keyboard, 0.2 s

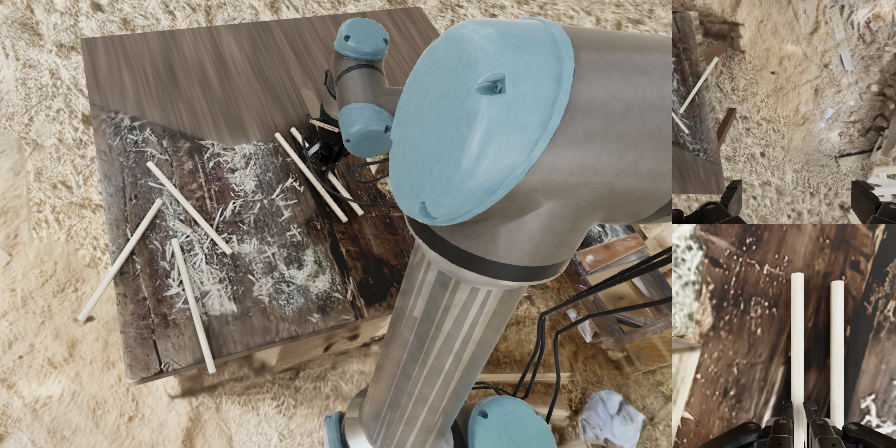R 128 744 559, 1 100 0, -80 0 -60, 11. L -437 323 148, -16 87 46, -93 2 -37, 87. Camera 763, 17 85 50, 98 -19 0

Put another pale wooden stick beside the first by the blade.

R> z10
